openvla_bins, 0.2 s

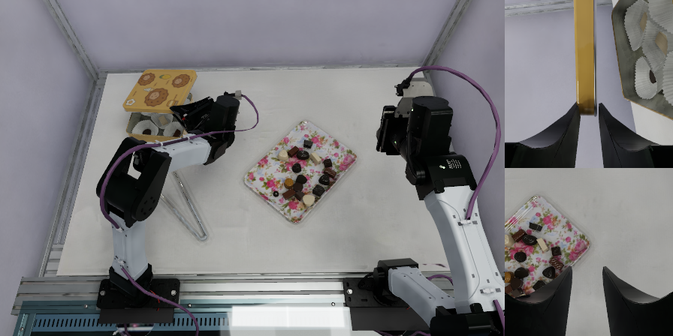R 304 -82 827, -1 -50 87, 100 -1 0, 30. L -210 -159 1006, -59 -57 57, 15 62 77, 17. Camera 948, -2 -49 -87

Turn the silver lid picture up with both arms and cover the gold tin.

128 128 128 128 128 128 88 127 128 128 129 128 128 0
